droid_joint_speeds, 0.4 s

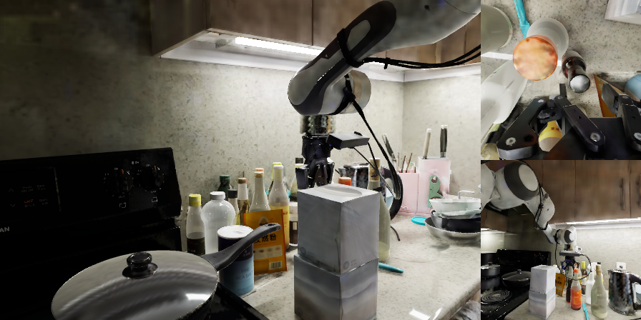R joints -4 23 -6 -97 4 123 -19, 665 -109 189, 4 0 -100, -14 99 0, 52. Camera 140 489 396, 81 -57 -13, -58 -82 -3

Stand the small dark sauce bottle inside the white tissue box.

[0.00, 0.03, 0.00, -0.02, 0.01, 0.05, 0.00, 0.41]
